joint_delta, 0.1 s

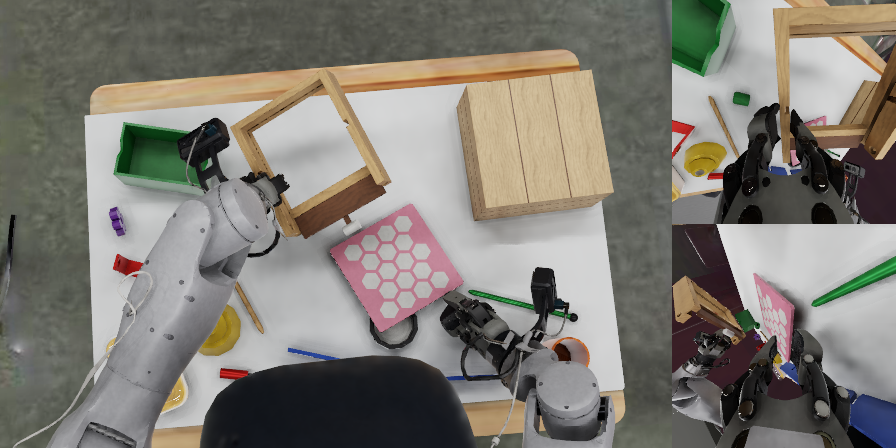R joints -115 -94 106 -103 -18 9 49, 277 -188 46, 64 48 -60, -56 -23 -79, 22. L joints 64 -83 -58 -87 52 52 -61, 454 68 116, 36 -19 -91, 37 -87 33, 13. Camera 186 -9 1345, 17 -1 -99, -8 -100 0

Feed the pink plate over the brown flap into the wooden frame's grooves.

R508497496506496518499501 L500500500500500500500487
